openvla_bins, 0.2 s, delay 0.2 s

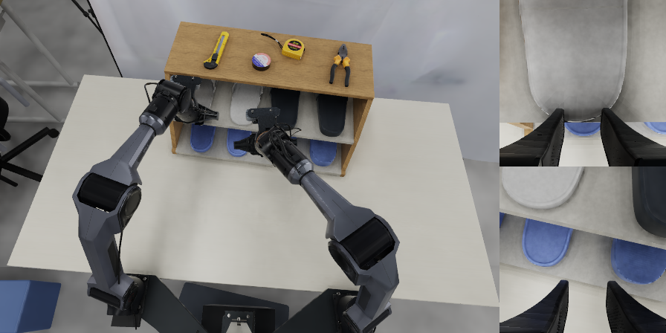R 36 -65 829, -6 -8 99, 100 -5 6, 28. L -164 -145 871, 3 6 100, 99 13 -3, 28. Camera 893, 3 -42 -91

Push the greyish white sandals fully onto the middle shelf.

128 128 128 128 128 128 71 128 125 121 128 128 128 72
